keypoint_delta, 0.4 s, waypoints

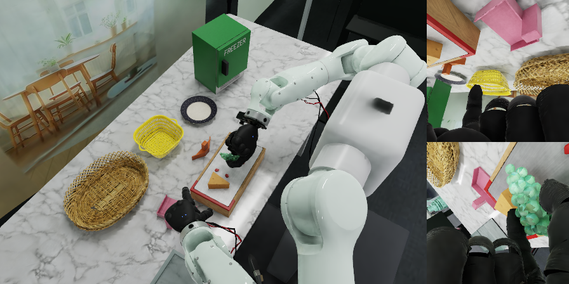R 57 949 599, -26 96 -1, 44 13 89, 34, tips -1 -120 201, 0 -165 191, -10 -130 105, 7 -131 92, 23 -123 99. L -55 935 405, 33 84 44, -81 1 59, 71, tips -51 100 207, -50 192 192, -21 130 100, -12 126 86, 11 123 92. Camera 1079, 0 82 57, 100 0 0

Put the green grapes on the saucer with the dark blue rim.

R440500606505503557511497502t500500500i500500500 L501499501495501502502501497t500500500i500500500
